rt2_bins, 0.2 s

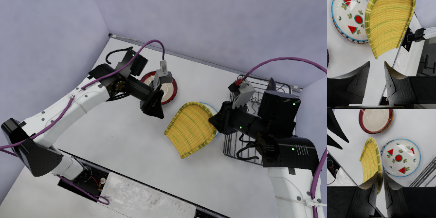R 355 -128 243, 40 65 -65, 60 -72 -35, 11. L 329 54 208, 2 -84 -54, -71 -39 58, 34. Camera 159 -21 748, 32 12 -94, 33 -94 -1

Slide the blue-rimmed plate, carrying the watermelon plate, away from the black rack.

0 139 118 139 111 107 115 255 122 127 120 135 100 123 160
